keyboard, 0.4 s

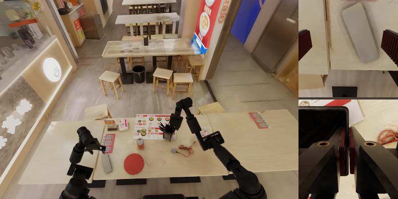R 179 1112 633, -2 100 1, 89 2 -46, 4. L -450 1115 446, -2 100 0, 100 2 4, 86. Camera 1260, -3 74 68, 100 3 0

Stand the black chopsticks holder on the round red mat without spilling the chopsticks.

R> a8 s11 x4
